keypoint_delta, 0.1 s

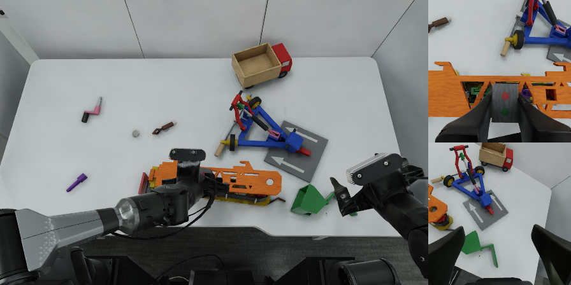R 277 587 191, -10 69 71, 87 -29 40, 90. L -37 726 220, 22 86 47, 98 -18 -12, 30. Camera 847, -2 92 40, 100 2 0

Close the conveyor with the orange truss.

R500500500497501498504499502 L497512500469506504527494497
